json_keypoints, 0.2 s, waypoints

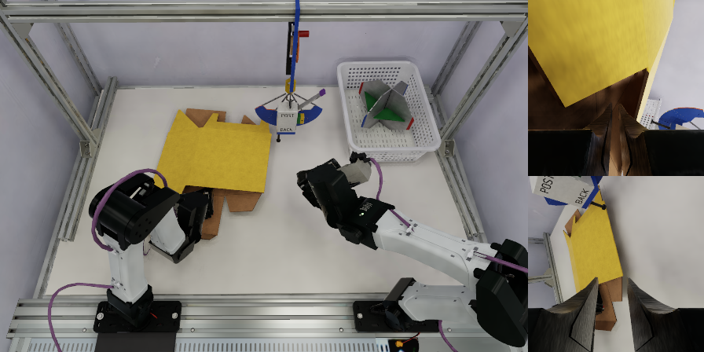R 292 -95 176, 87 11 -48, -32 -62 -72, 31. L 348 167 21, 90 7 -43, 43 2 90, 5. Camera -167 1 954, 51 1 -86, 0 -100 -1
{"right": {"points": [187.9, -108.5, 233.8, 300.4, -79.0, 194.9, 284.2, -110.5, 157.9]}, "left": {"points": [239.4, 158.8, 72.4, 353.0, 167.1, 32.8, 342.3, 166.5, 9.8]}}

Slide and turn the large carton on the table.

{"right": {"points": [187.8, -108.5, 233.8, 300.4, -79.2, 194.8, 284.4, -110.3, 158.2]}, "left": {"points": [240.3, 158.5, 78.3, 363.0, 167.4, 58.5, 334.7, 166.0, -2.7]}}
